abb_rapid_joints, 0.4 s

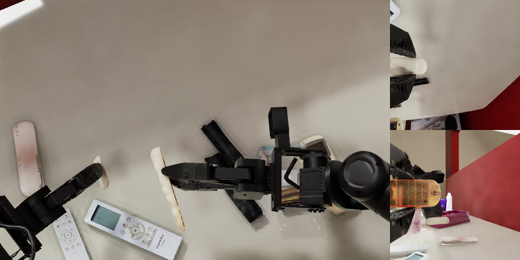R joints 1 -33 29 -87 -99 37 31, 353 -13 192, 42 91 0, 0 0 -100, 44. L joints -9 35 -15 -90 91 57 6, 421 99 128, 34 -73 -59, -1 -63 77, 28. Camera 154 16 1181, 25 -10 -96, -38 -92 0
T_ROB_R: MoveAbsJ [1.0,-32.9,28.5,-86.6,-98.9,37.4,30.6], vmax, fine, tool0;
T_ROB_R: g_MoveTo 43.8;
T_ROB_L: MoveAbsJ [-8.7,34.7,-15.1,-89.8,90.9,56.7,6.5], vmax, fine, tool0;
T_ROB_L: g_MoveTo 28.0;

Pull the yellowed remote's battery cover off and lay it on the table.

T_ROB_R: g_MoveTo 0.0;
T_ROB_L: MoveAbsJ [-14.2,31.2,-18.6,-91.6,88.5,57.4,26.6], vmax, fine, tool0;
T_ROB_L: g_MoveTo 22.8;
